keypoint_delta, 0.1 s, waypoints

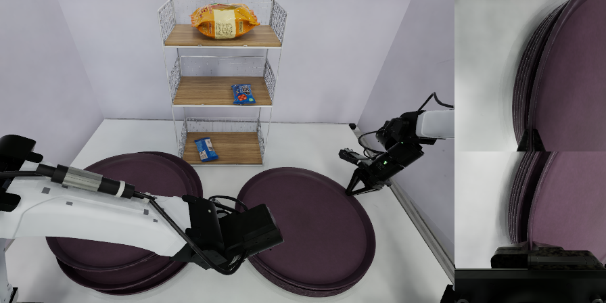R 358 519 417, -53 85 -7, -79 -52 -33, 6. L 41 510 263, 27 83 49, 79 -49 38, 4. Camera 589, 1 66 75, 100 -1 0

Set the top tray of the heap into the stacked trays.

R501498495496496503506504506 L502503505496498505503494509
